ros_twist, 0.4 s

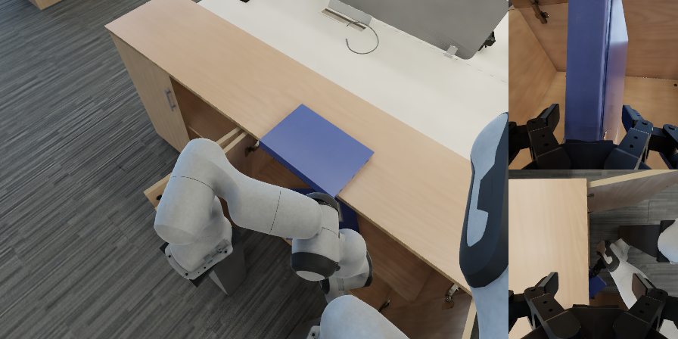R 329 -254 720, 0 -2 -100, -100 2 0, 85. L 351 10 19, 62 71 -32, 21 24 95, 72. Camera -128 -54 1278, 37 33 -87, 67 -75 0

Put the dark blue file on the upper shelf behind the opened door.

right_twist: {linear: {x: 0.000, y: 0.000, z: 0.000}, angular: {x: 0.00, y: 0.00, z: 0.00}}
right_gripper: {position: 0.085}
left_twist: {linear: {x: 0.000, y: 0.001, z: -0.001}, angular: {x: 0.00, y: 0.00, z: 0.00}}
left_gripper: {position: 0.049}
